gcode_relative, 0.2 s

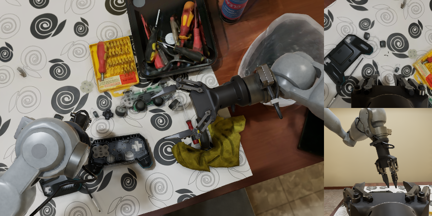R 372 -31 156, 0 100 0, 100 0 0, 89. L 412 141 92, 23 -2 -97, 73 -65 19, 37. Camera 231 11 999, 19 -6 -98, -33 -95 0

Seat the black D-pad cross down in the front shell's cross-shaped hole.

T2 G91 G1 X11.8 Y-17.3 Z-8.0 A-2.2 B4.0 C4.7 S35.8
